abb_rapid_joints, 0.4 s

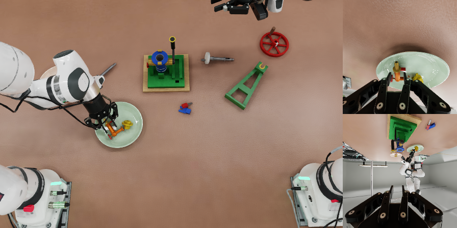R joints 6 24 6 -102 80 93 53, 550 -135 354, -27 95 -14, -96 -27 -2, 31. L joints -25 11 -7 -151 -40 138 -32, 232 277 27, -46 -25 -85, 56 -82 -6, 41. Camera -66 13 1039, 33 1 -94, -2 -100 -2
T_ROB_R: MoveAbsJ [6.3,24.3,6.4,-101.7,79.7,93.5,53.2], vmax, fine, tool0;
T_ROB_R: g_MoveTo 30.8;
T_ROB_L: MoveAbsJ [-25.5,10.8,-7.5,-151.3,-40.1,138.4,-32.3], vmax, fine, tool0;
T_ROB_L: g_MoveTo 41.3;

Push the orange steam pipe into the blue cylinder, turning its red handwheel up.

T_ROB_R: g_MoveTo 30.4;
T_ROB_L: MoveAbsJ [-25.6,10.8,-7.2,-151.3,-40.1,138.4,-32.3], vmax, fine, tool0;
T_ROB_L: g_MoveTo 37.5;
